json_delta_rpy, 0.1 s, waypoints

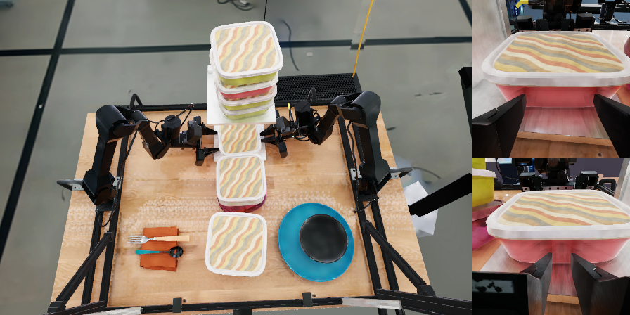R 213 -99 33, -8 96 -27, 100 7 -4, 17. L 201 71 40, 8 -96 -27, -100 -8 1, 65. Camera -256 16 968, 38 -2 -92, -4 -100 0

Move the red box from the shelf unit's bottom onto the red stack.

{"right": {"position": {"x": -12.0, "y": 2.5, "z": 81.6}, "rotation": {"roll": 0.2, "pitch": 0.2, "yaw": -0.1}, "grip": 0.21}, "left": {"position": {"x": -11.5, "y": -1.2, "z": 82.9}, "rotation": {"roll": -0.2, "pitch": 0.3, "yaw": 0.2}}}
